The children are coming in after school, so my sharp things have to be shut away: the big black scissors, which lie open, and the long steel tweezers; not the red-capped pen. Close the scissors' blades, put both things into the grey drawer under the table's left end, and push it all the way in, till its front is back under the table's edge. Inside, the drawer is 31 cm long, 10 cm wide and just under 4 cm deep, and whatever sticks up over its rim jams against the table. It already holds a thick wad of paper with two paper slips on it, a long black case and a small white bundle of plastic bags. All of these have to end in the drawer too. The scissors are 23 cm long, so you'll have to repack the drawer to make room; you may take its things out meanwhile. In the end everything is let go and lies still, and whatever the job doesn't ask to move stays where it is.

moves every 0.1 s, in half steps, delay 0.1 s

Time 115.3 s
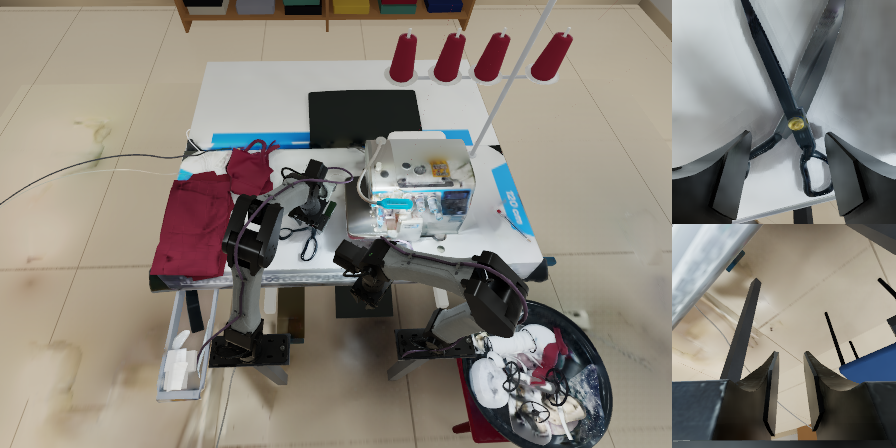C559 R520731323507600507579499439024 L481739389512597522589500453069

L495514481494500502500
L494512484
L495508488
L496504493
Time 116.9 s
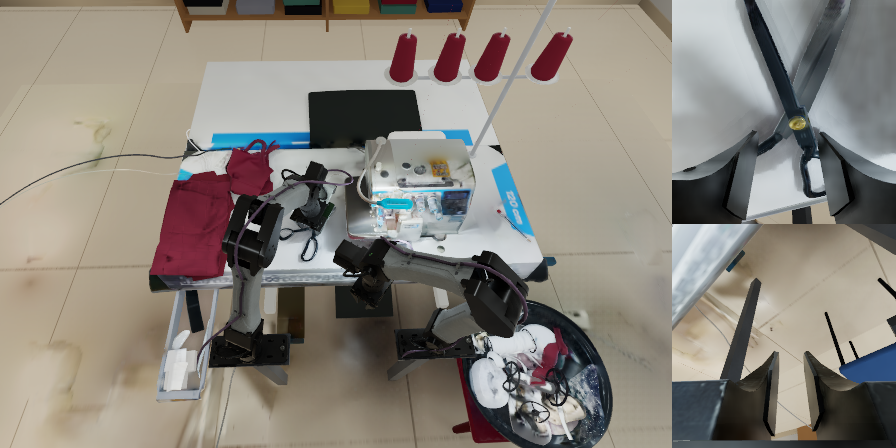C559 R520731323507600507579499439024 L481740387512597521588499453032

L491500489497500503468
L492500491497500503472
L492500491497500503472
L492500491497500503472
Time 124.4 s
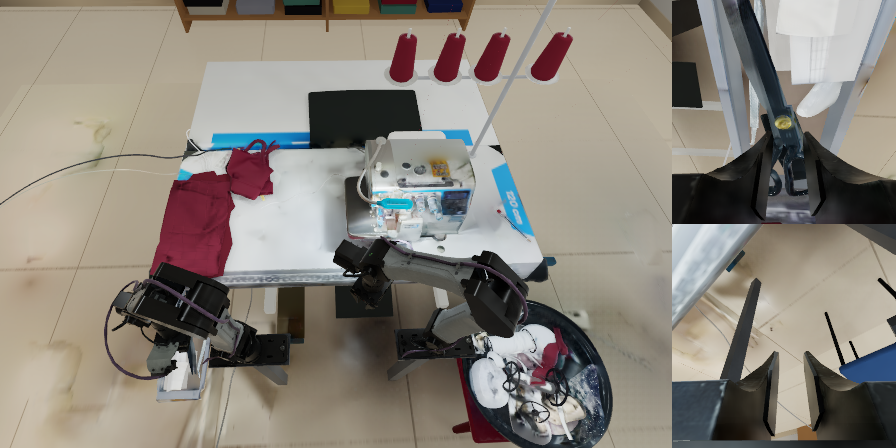C559 R520731323507600507579499439024 L395748305501598479400499491028

L497540497
L501540494
L501538492
L504536489
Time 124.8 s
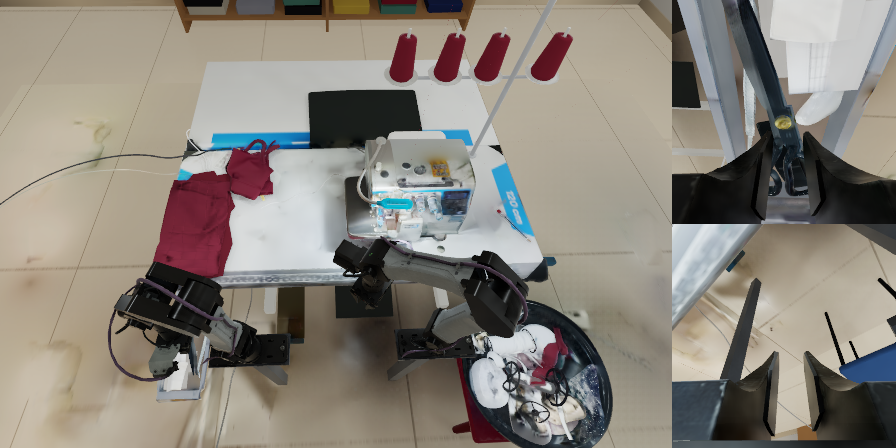C559 R520731323507600507579499439024 L394752305501598480400499491028

L502530490
L502522493
L502518496
L503516497
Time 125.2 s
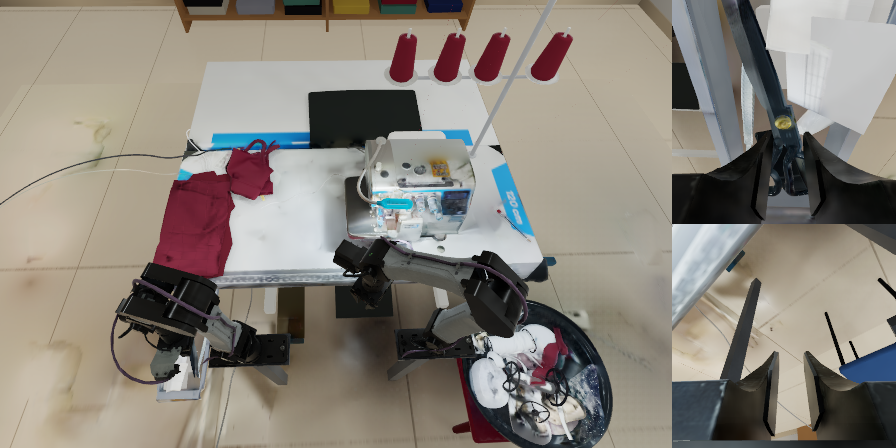C559 R520731323507600507579499439024 L394754304500598481400498491028

L506516498
L507514496
L506512498
L502506499
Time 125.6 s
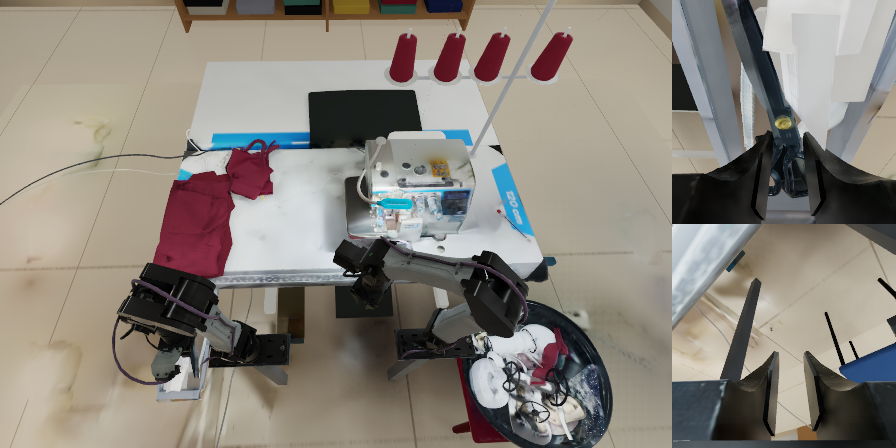C559 R520731323507600507579499439024 L394755303500598481400499492028

hold
hold
hold
hold
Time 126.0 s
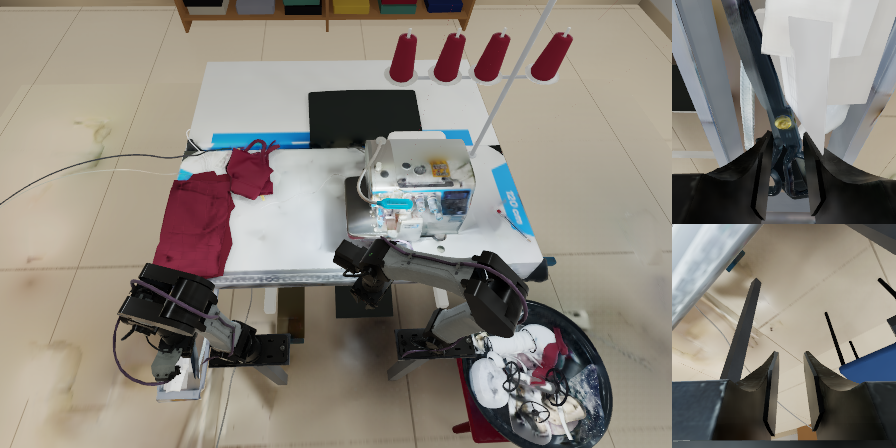C559 R520731323507600507579499439024 L394756303500598481400498493028

L502500499499500498515
L503500500499500498515
L510498497498500494514
L517496496496498493500
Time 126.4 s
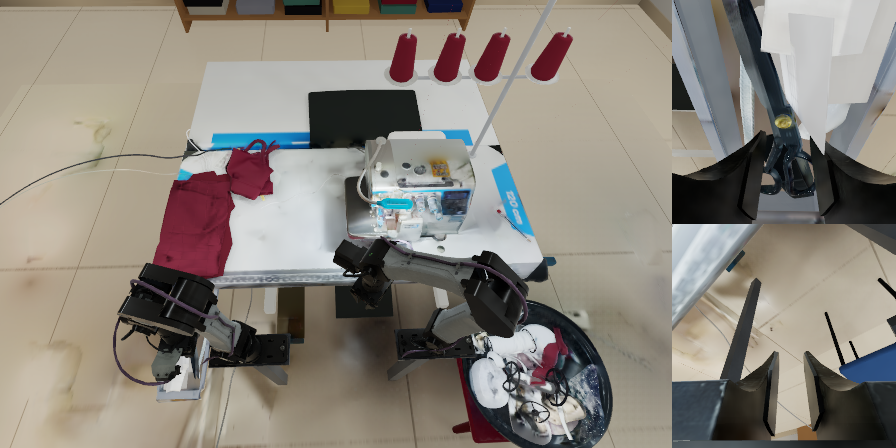C559 R520731323507600507579499439024 L394756304500598482400499493042

L516478497496500493500
L517460499496500493500
L517440499497500490500
L511424501496502493500
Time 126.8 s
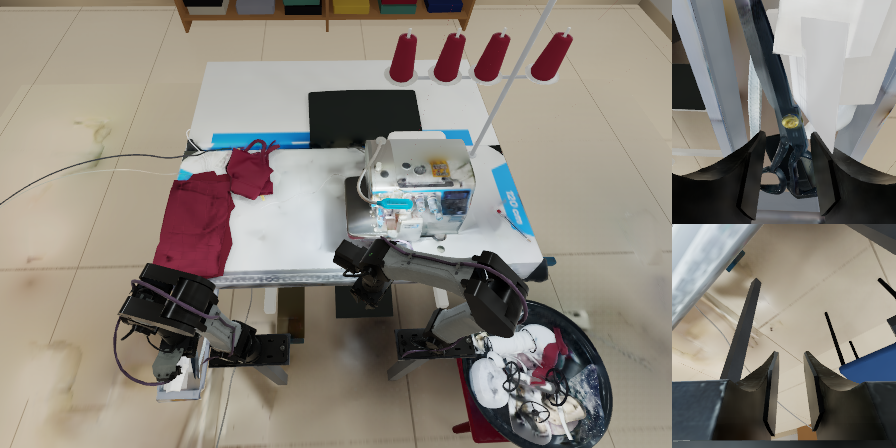C559 R520731323507600507579499439024 L396754303502598481400501493042

L504412499499504493500
L508406494502508490500
L507418471507502481500
L508434447511496470500
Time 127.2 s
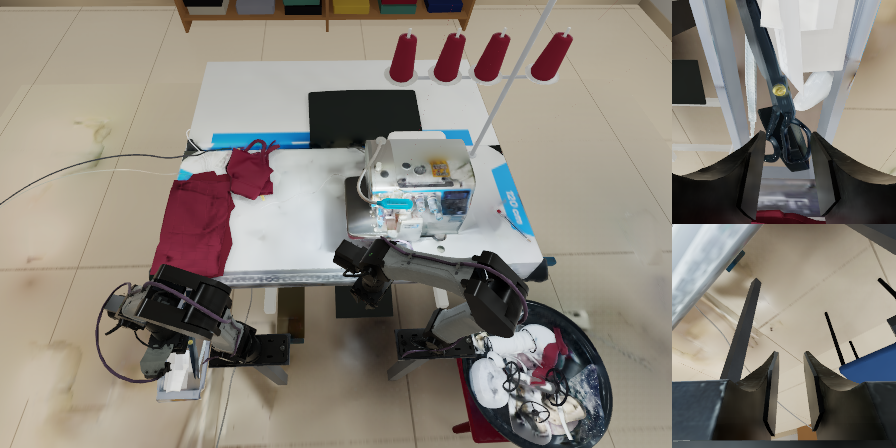C559 R520731323507600507579499439024 L393743304501599483400500494042

L514462429517492458495
L521484428519494448495
L520496437520494449495
L514494444520494458500
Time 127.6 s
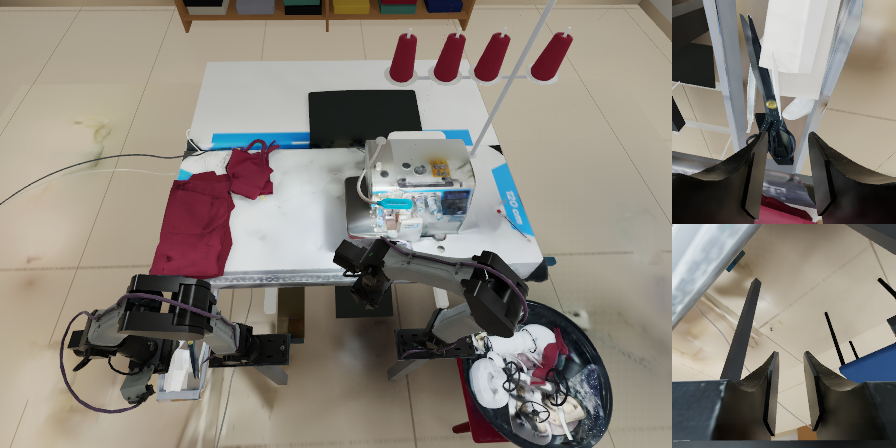C559 R520731323507600507579499439024 L389740291517598491403516484038

L514486470514500470500
L521482491509504480500
L526480507506506485500
L525480508504504486500
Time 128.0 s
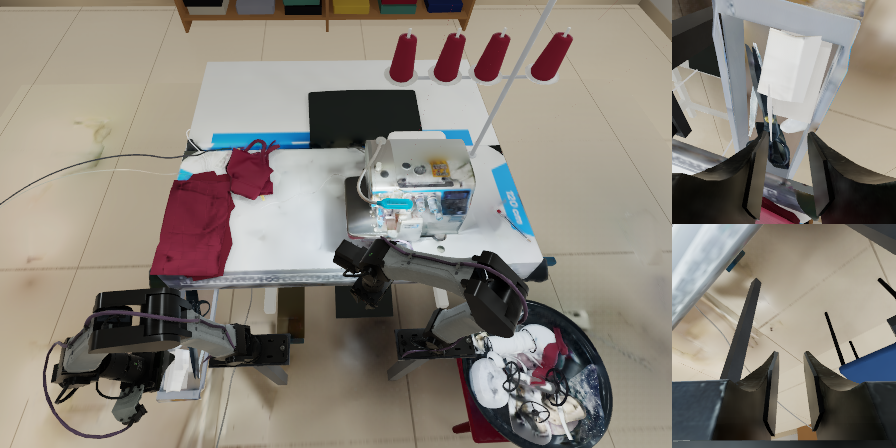C559 R520731323507600507579499439024 L388741284528596497405527482037

L522482508504504489500
L521482506504502489500
L518484506502502490500
L514488504502502493500
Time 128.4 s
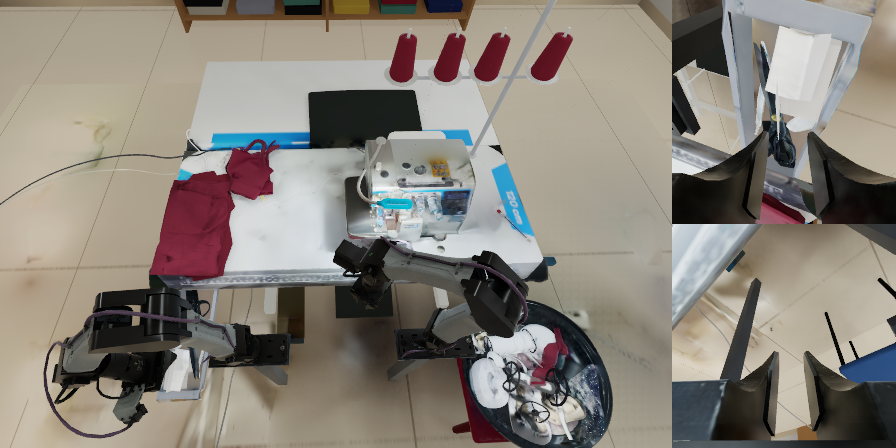C559 R520731323507600507579499439024 L390740285530595498406529483037

L510492502
L505496503
hold
hold
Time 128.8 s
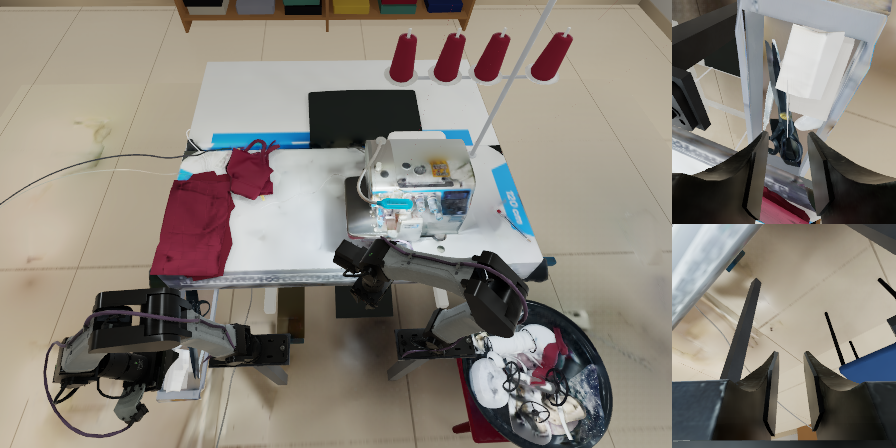C559 R520731323507600507579499439024 L392739285533594499407533484037

hold
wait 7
L497510497500500503495
L497522497498500504495
L500530497498500504493
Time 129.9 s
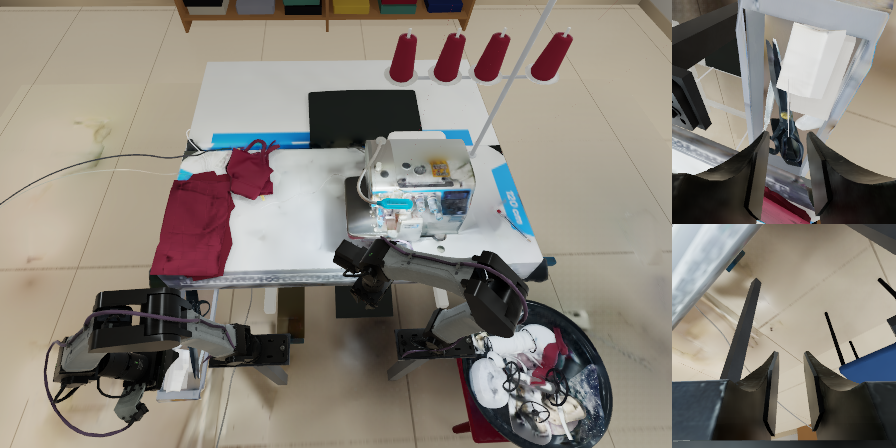C559 R520731323507600507579499439024 L392739286533594499407533485034

L505540496
L514544498500498500493
L520546499500498497495
L514538498500498497473
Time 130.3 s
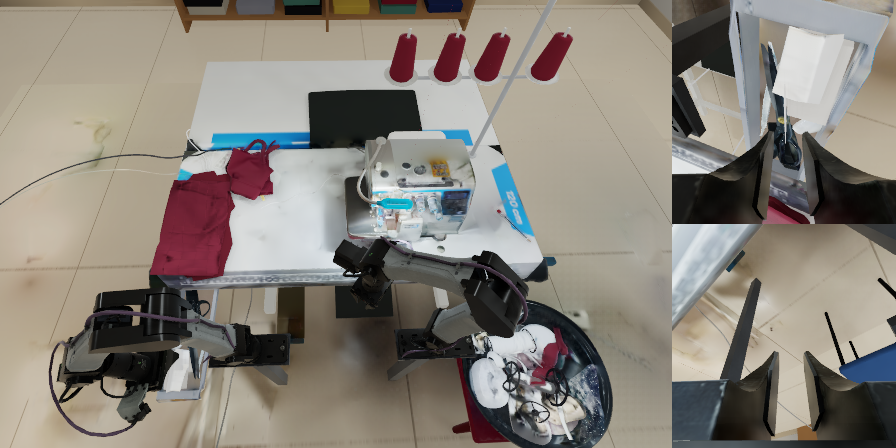C559 R520731323507600507579499439024 L392741286531595498406531484026

L512532498500500497476
L507526499499500498489
L510522500
L512522498
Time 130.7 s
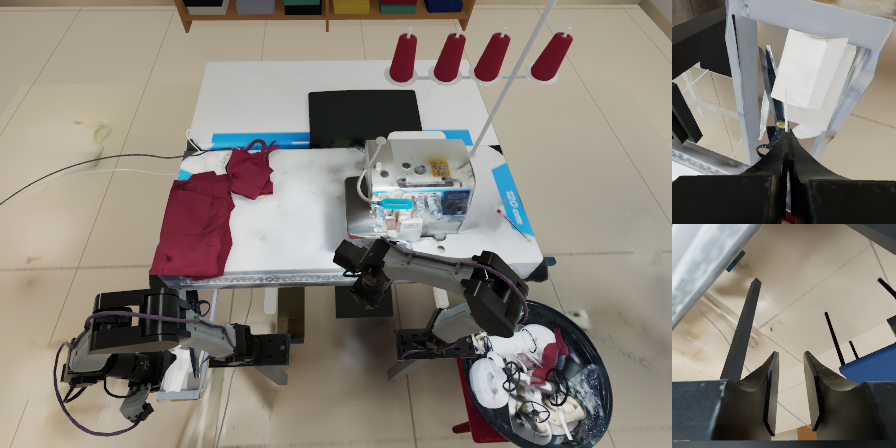C559 R520731323507600507579499439024 L392743286531595498406530484000

L512522498
L513516500501498494500
L517512502502500493500
L511498501502500493500
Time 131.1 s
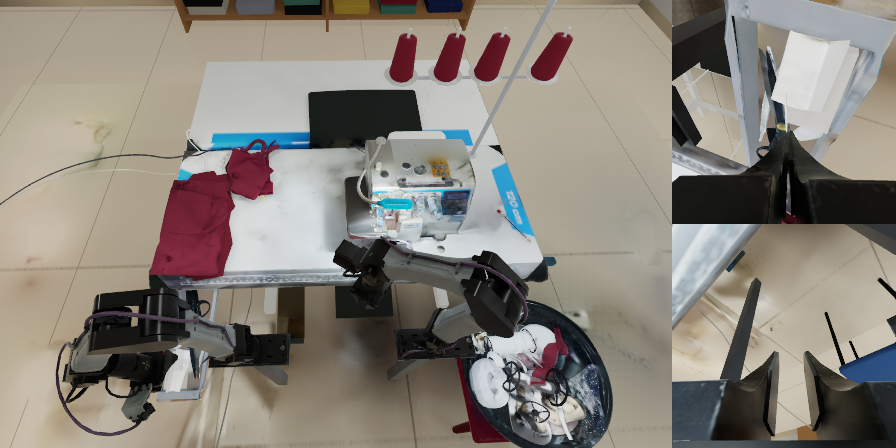C559 R520731323507600507579499439024 L393744286531595498406531484000

L507486502502500493500
L504474499502502493500
L502462499501506492500
L499454496500524490500
L499452493498542486500
L501458492496568480500
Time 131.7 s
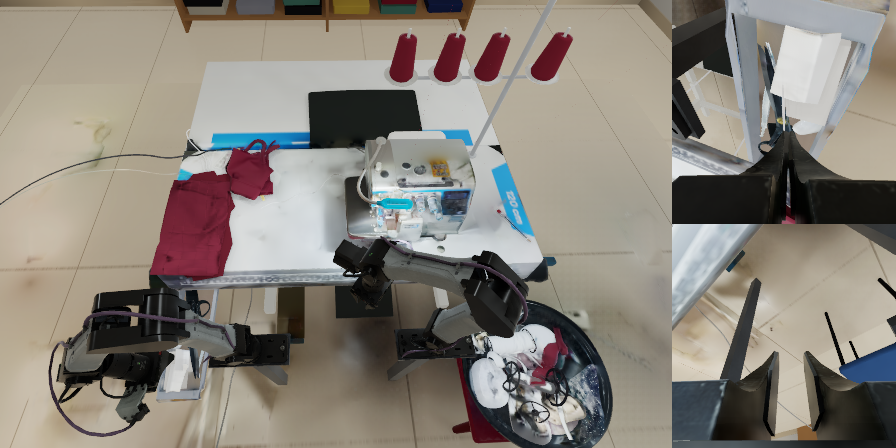C559 R520731323507600507579499439024 L390740286531595497405531491000

L505468488493588472500
L507476484487602469500
L506478479482610468500
L504480476476614471500
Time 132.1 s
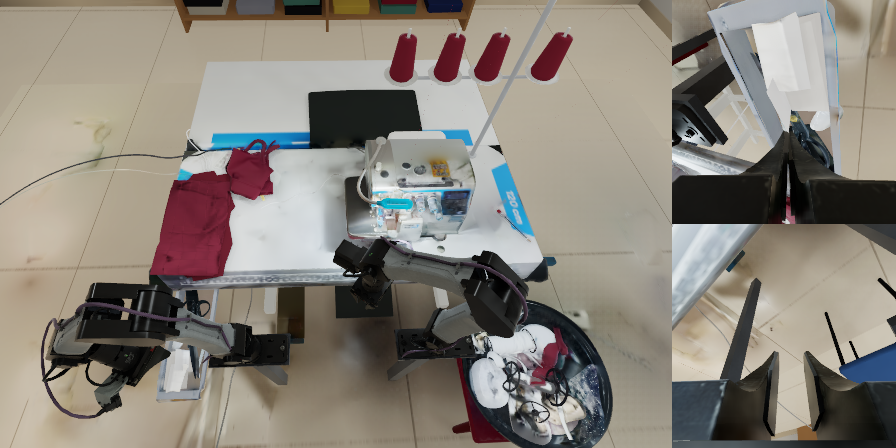C559 R520731323507600507579499439024 L389739287535592482412538527000

L498482473471614472500
L494488471468614474500
L489494471464612478500
L493502472463608481500
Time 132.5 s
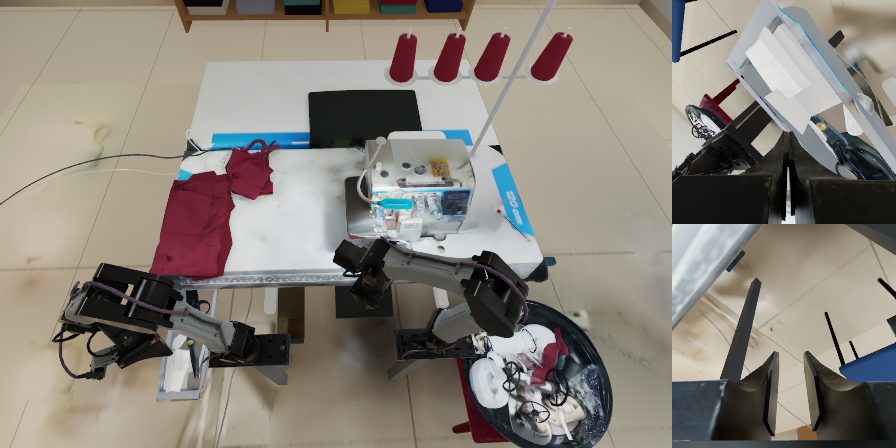C559 R520731323507600507579499439024 L389739289525584452450554568000

L495506475463604484500
L492502478468584490500
L487496482473568496500
L476488484481542503500
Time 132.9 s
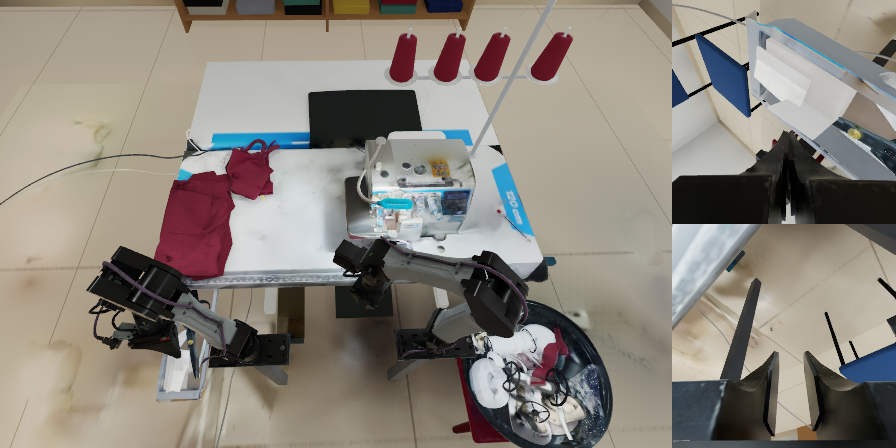C559 R520731323507600507579499439024 L394742288510576436487565575000

L473484486488524507500
L471482487490514510500
L477482491492510509500
L481480490492506509500
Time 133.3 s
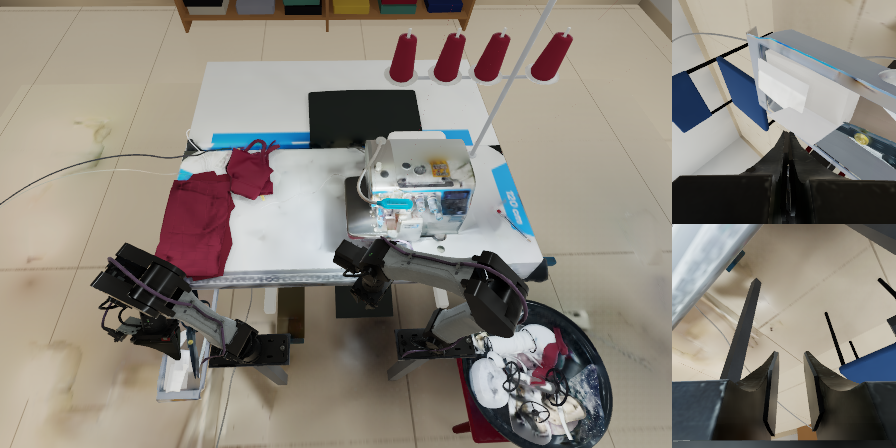C559 R520731323507600507579499439024 L393743287504574432497568573000

L482480491492506509500
L484482493495504509500
L487486497496504508500
L492492499
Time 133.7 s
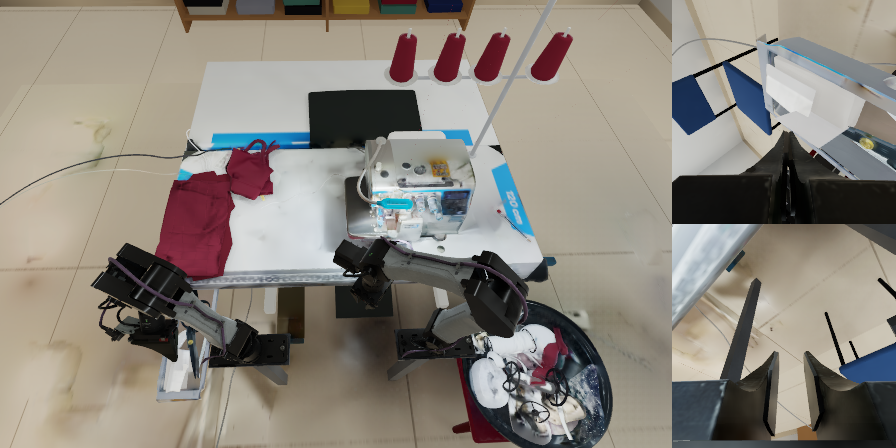C559 R520731323507600507579499439024 L391741286500572430497570572000

L497498500
hold
hold
hold
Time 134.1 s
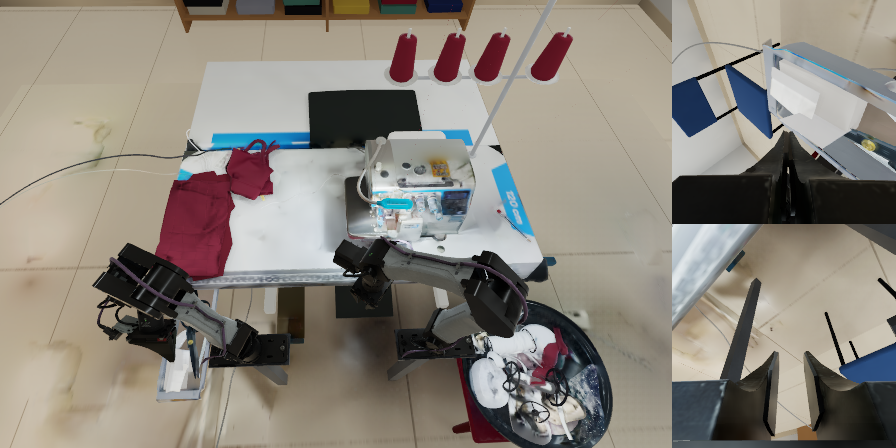C559 R520731323507600507579499439024 L390740286498571429497570571000

L505510522534508503500
L509516542566516508500
L514508548593520521500
L511504551608522533500
L508516540599520538500
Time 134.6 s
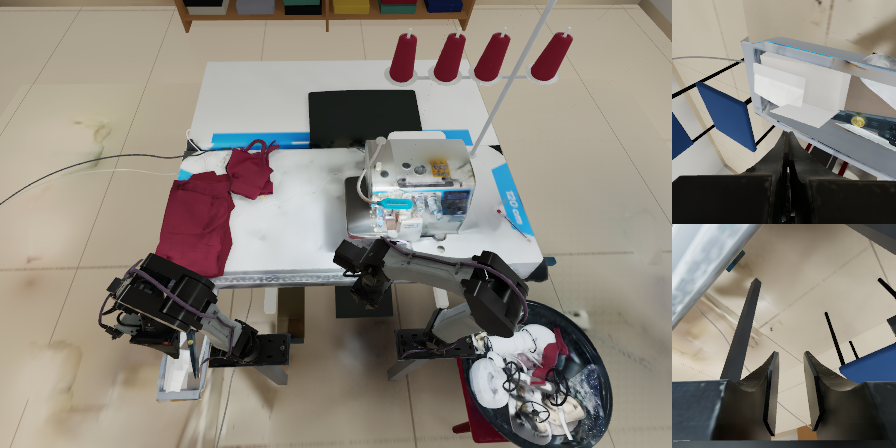C559 R520731323507600507579499439024 L394739288488586451496549587000

L501530538589520538500
L493546532567516530500
L486550527553512526500
L476544528538512521500
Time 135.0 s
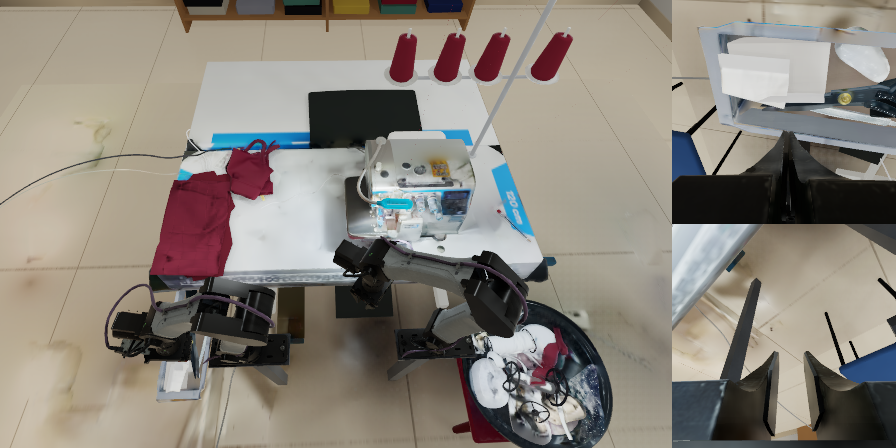C559 R520731323507600507579499439024 L400743287474595484492514599000

L470536527527510517500
L458522524520510515500
L455516521516506510500
L454510517513504510500
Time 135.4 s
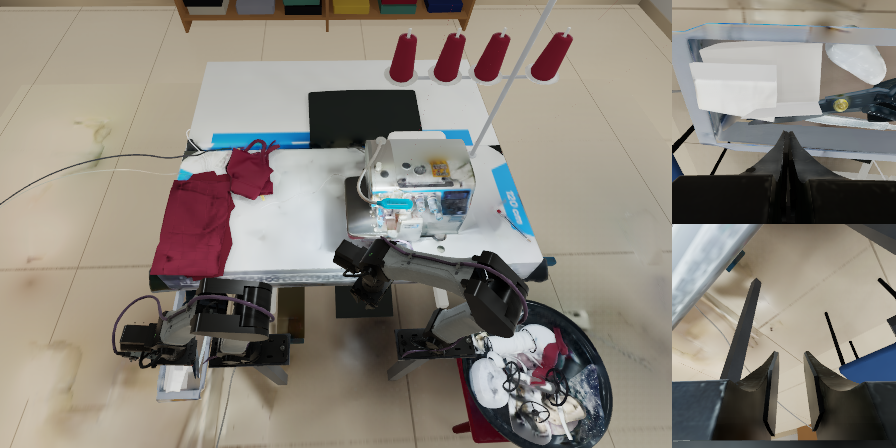C559 R520731323507600507579499439024 L400749289470595493495505600000

L450504515513502510500
L445500515512502511500
L441496513512502511500
L439496514512502511500
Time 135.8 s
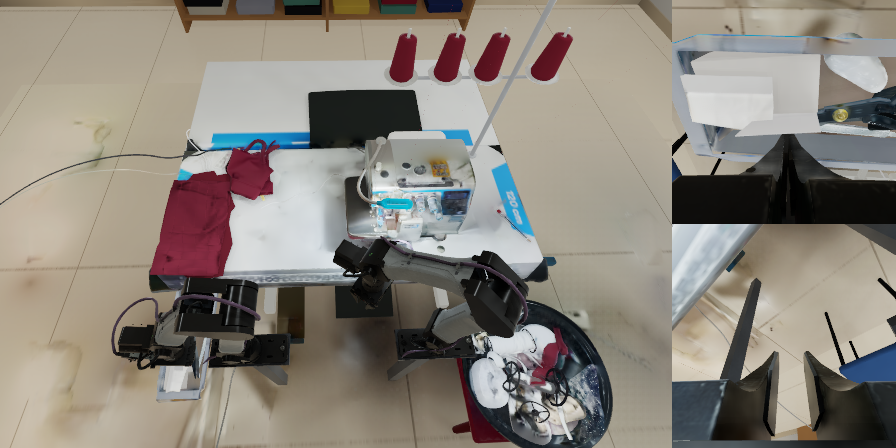C559 R520731323507600507579499439024 L398751289472596494495505600000

L442496514512502511500
L462498513512502505500
L479500515511500501500
L483480517511500501500
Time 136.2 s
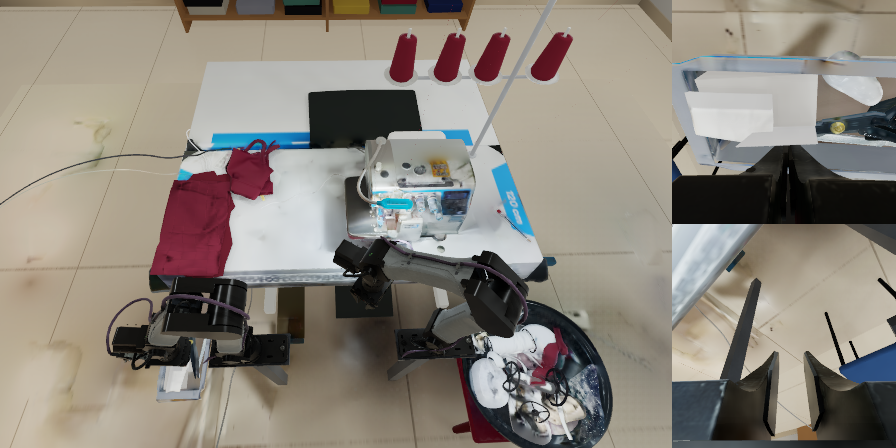C559 R520731323507600507579499439024 L396751289472596494495505600000

L484462518511498501500
L492444525511496501500
L500436528511492501500
L509430545511494501500
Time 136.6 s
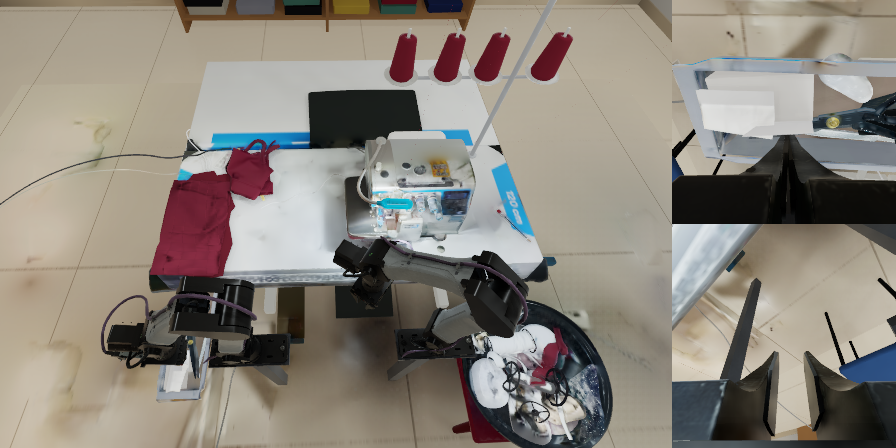C559 R520731323507600507579499439024 L394746289470595494495505600000

L512426555511496501500
L508430556510498502500
L503438547508498504500
L501462530507494499500
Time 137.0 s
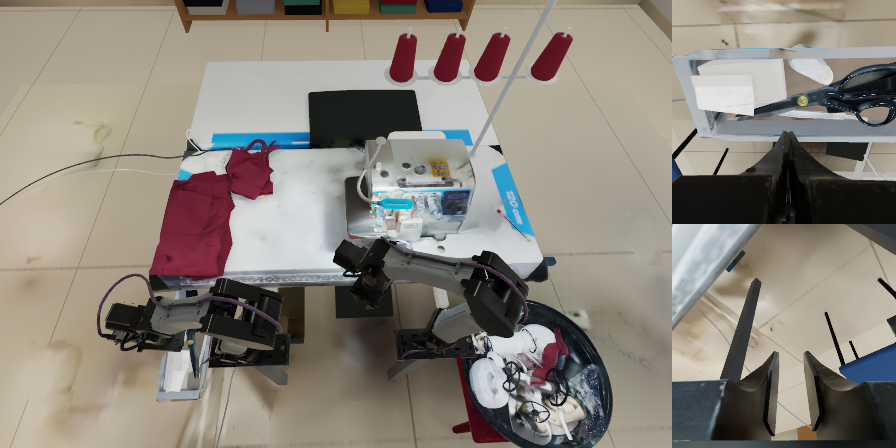C559 R520731323507600507579499439024 L395736297466594498499502600000

L500478516506492498500
L496488508506492498500
L492488509506494501500
L486486511507494502500
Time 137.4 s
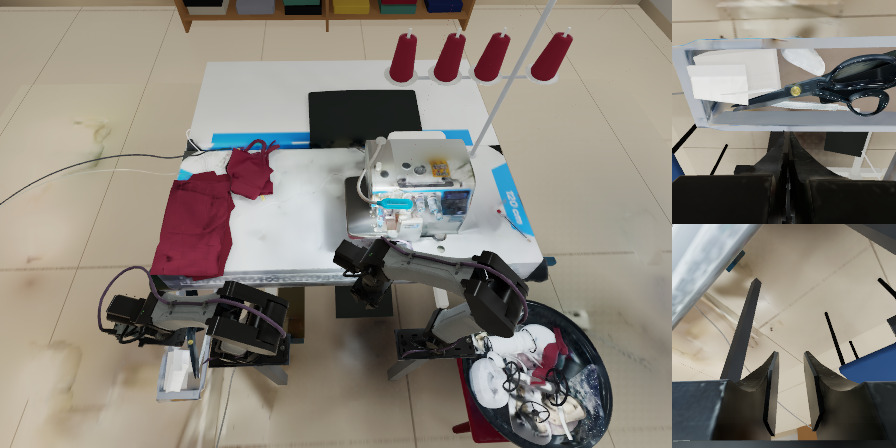C559 R520731323507600507579499439024 L397734298468595497498502600000

L486486511507494502500
L486490511507496502500
L494496508
L499502506
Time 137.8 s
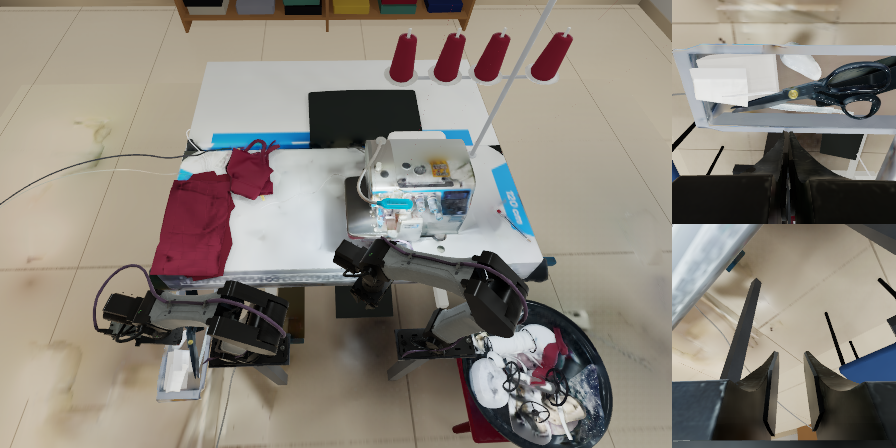C559 R520731323507600507579499439024 L395732299466594497496501600000

L499502506
L499502506
L499500506
hold
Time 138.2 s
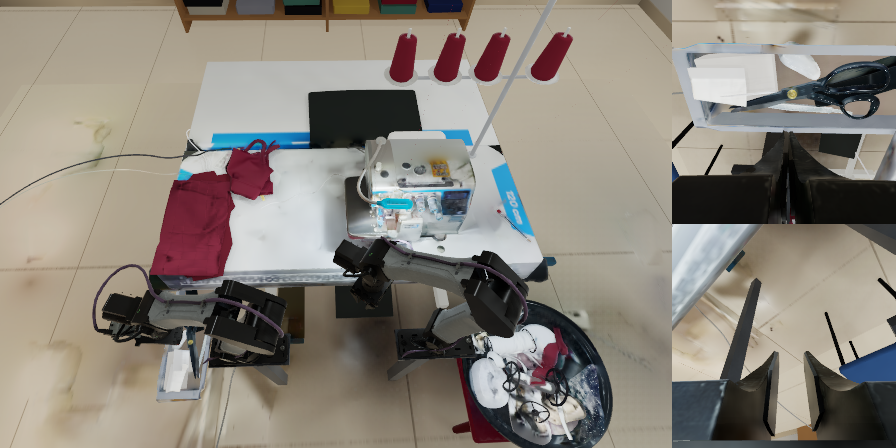C559 R520731323507600507579499439024 L395732299467594498495501600000

hold
hold
hold
hold
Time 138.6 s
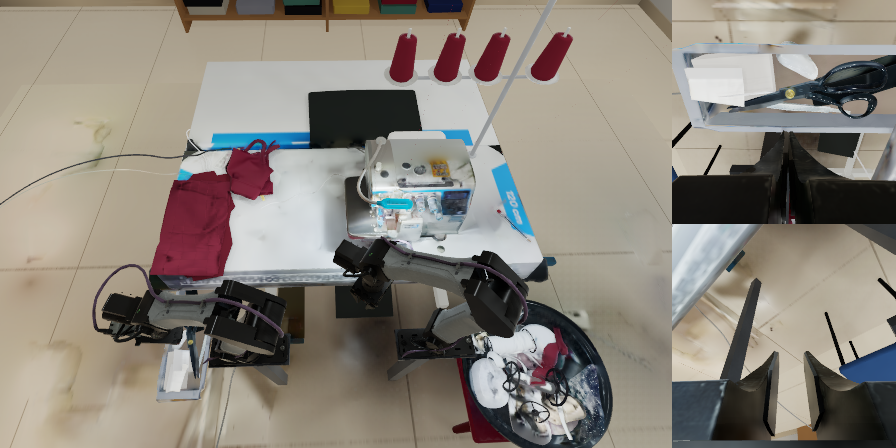C559 R520731323507600507579499439024 L395732300467594499496500600000

L483510480500502482500
L467520463501506463500
L450536453500504450500
L452550454502508446500
L476556471503508451500
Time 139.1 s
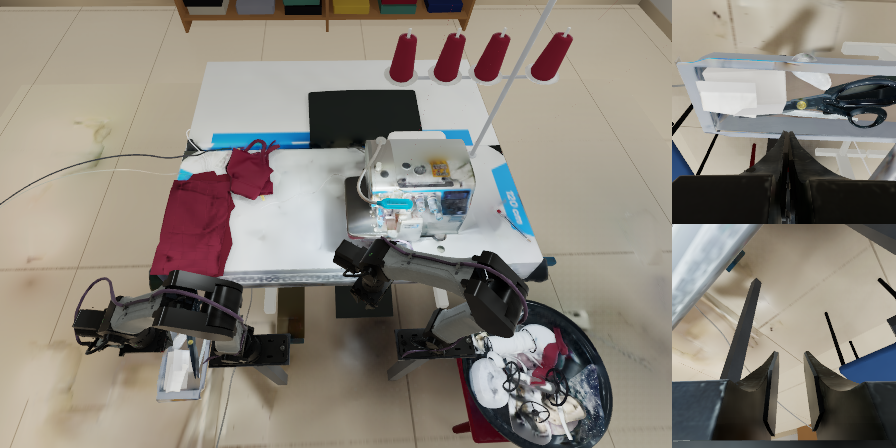C559 R520731323507600507579499439024 L387736294486599498492500600000

L493562479504508455500
L515556490505508462500
L525548492503506469500
L532534494502506477500
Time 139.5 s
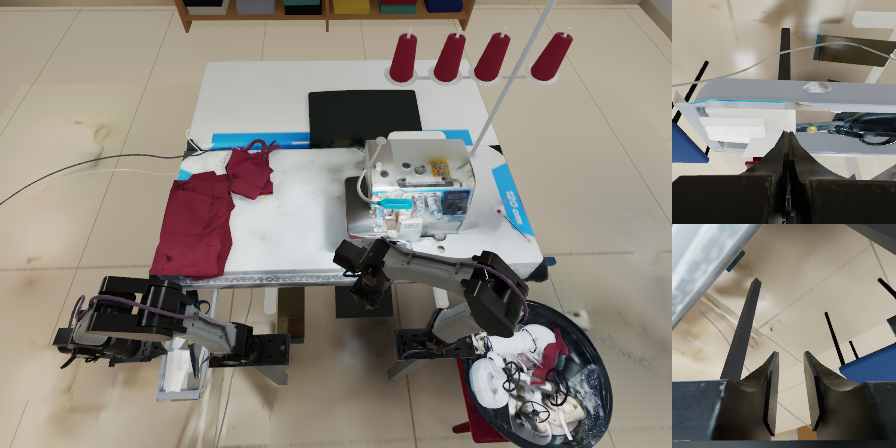C559 R520731323507600507579499439024 L382746291506600500493500600000

L536528496502506483500
L532518497503504487500
L529514497501504489500
L527512495502504490500
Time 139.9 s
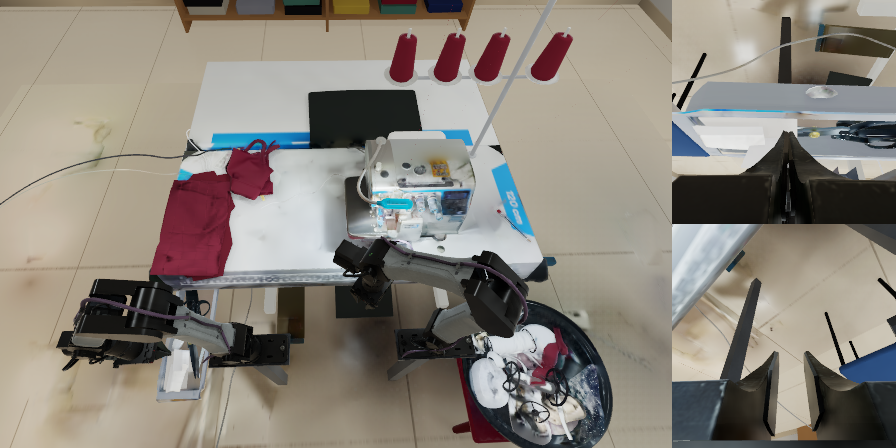C559 R520731323507600507579499439024 L383749291510599500494500600000

L527512495501504492500
L527510495501504492500
L527510495501504492500
L525510495501504492500
L519508497501502494500
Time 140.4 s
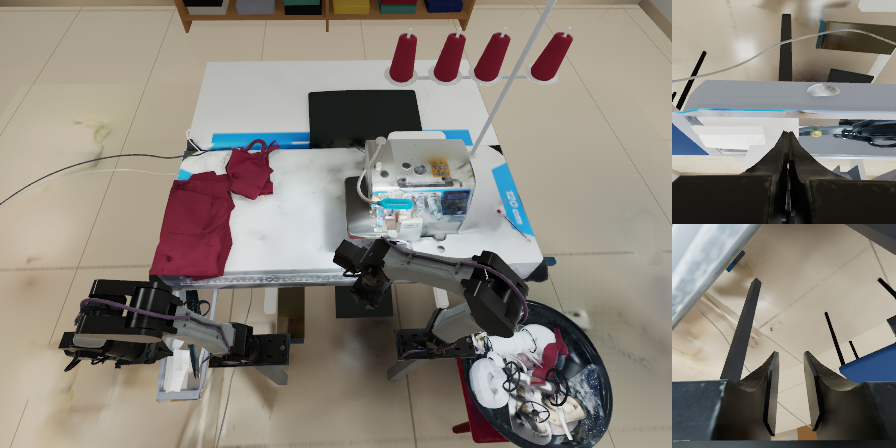C559 R520731323507600507579499439024 L385750291512599501495500600000

L510504500
L506502501
hold
hold
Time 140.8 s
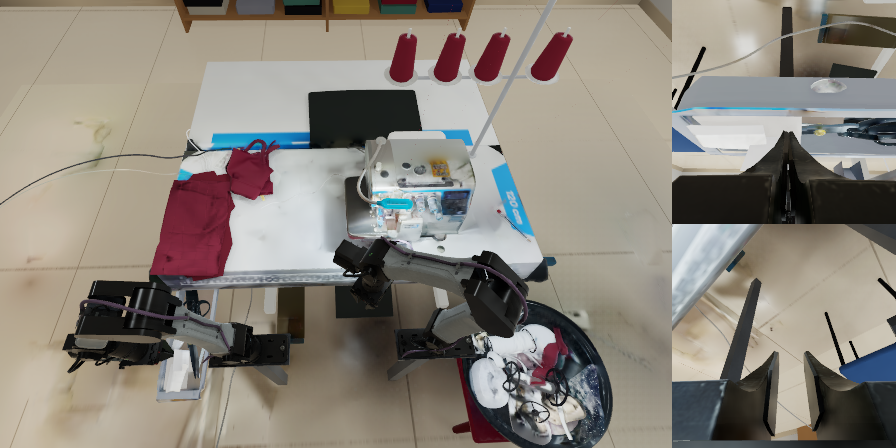C559 R520731323507600507579499439024 L387751291514599501496500600000

hold
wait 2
L506504501
L511508501
L521506501
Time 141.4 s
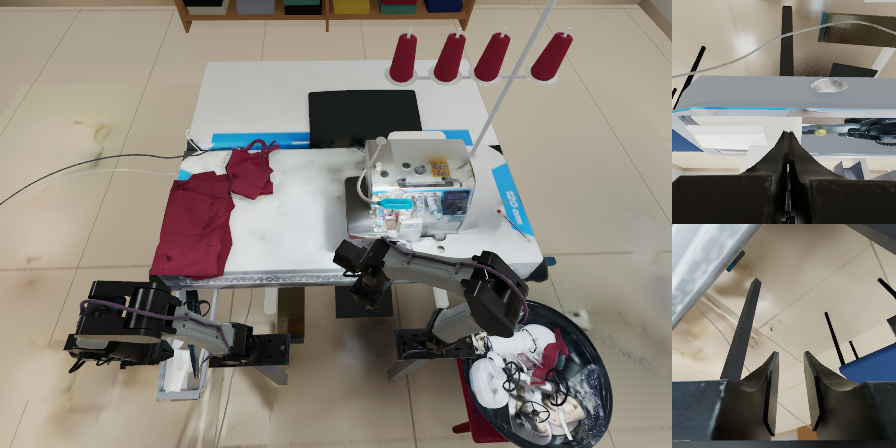C559 R520731323507600507579499439024 L388751291515599501496500600000

L524502501
L523498502499500506500
L530494501
L533498502
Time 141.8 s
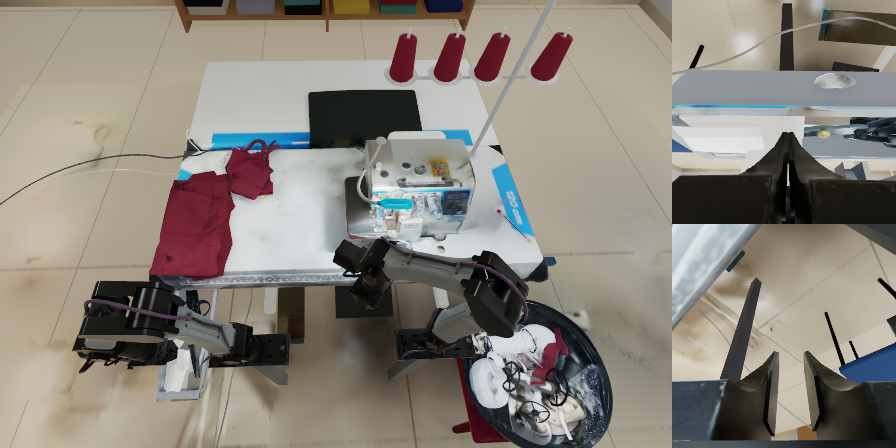C559 R520731323507600507579499439024 L391753291514599501496500600000

L535504502
L537506501
L544508503
L552504503500500487500
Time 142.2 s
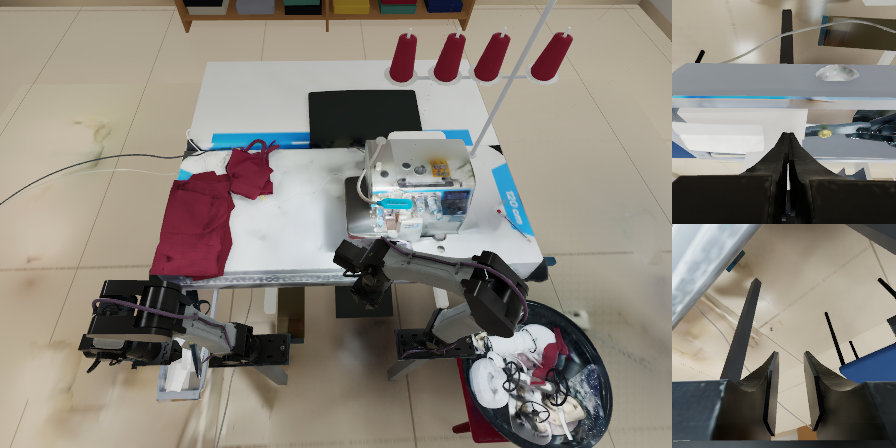C559 R520731323507600507579499439024 L393753291510600501496500600000

L557500502500498482500
L548478504500498482500
L540458508500500487500
L535436508500500503500
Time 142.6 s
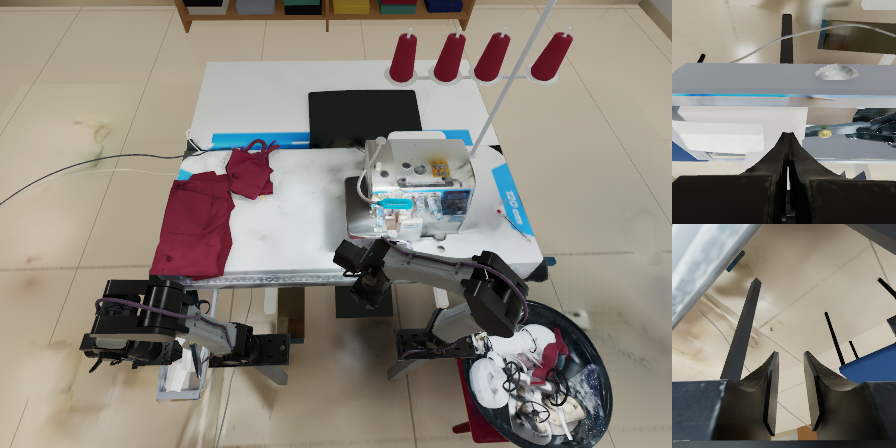C559 R520731323507600507579499439024 L394753291509600501496500600000

L521418506498500523500
L505408503497498549500
L500408503497498565500
L504426502497498559500
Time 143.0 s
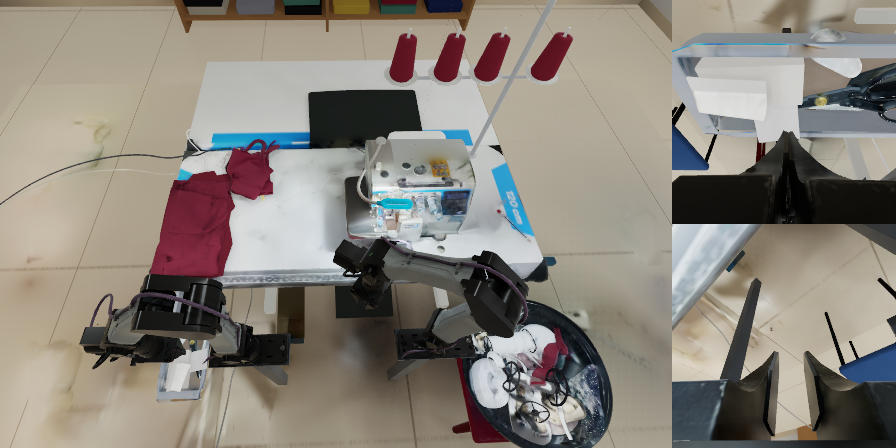C559 R520731323507600507579499439024 L396741291492600500496500600000

L500444503497498549500
L497468503499498527500
L498484501497498513500
L497492500499498506500
